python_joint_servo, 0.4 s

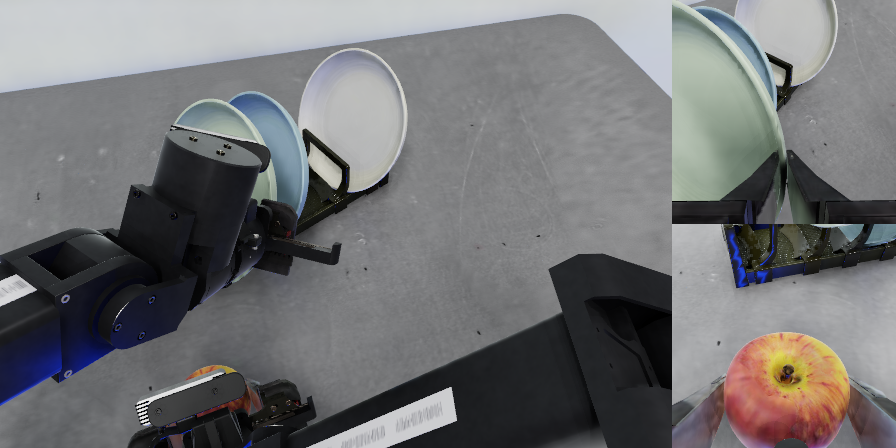R joints 77 114 68 -18 51 57, 222 81 62, 81 11 -58, 14 -99 1, 70. L joints -48 87 66 -15 -15 -10, 331 -6 199, 69 -42 -59, -51 -86 1, 5. Camera -35 19 617, 63 -15 -76, -24 -97 0
right.servo_j([1.353, 1.992, 1.190, -0.315, 0.884, 0.988])
right.gripper.move(0.070)
left.servo_j([-0.838, 1.526, 1.144, -0.255, -0.258, -0.175])
left.gripper.move(0.005)

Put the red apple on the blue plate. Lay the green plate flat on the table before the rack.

right.servo_j([1.284, 1.784, 0.902, -0.167, 0.853, 0.900])
right.gripper.move(0.057)
left.servo_j([-0.854, 1.502, 1.154, -0.330, -0.287, -0.204])
left.gripper.move(0.000)
